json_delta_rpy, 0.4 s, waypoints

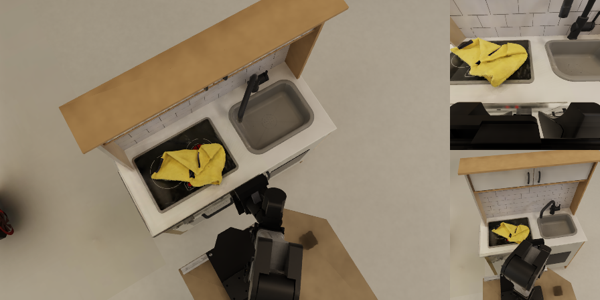R 229 -98 -28, 82 1 -58, -1 -100 -2, 58. Camera 131 33 1182, 20 -12 -97, -51 -86 0

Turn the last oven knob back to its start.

{"arm": {"position": {"x": -15.2, "y": 29.3, "z": 51.3}, "rotation": {"roll": -0.6, "pitch": -2.6, "yaw": 0.2}, "grip": 0.78}}
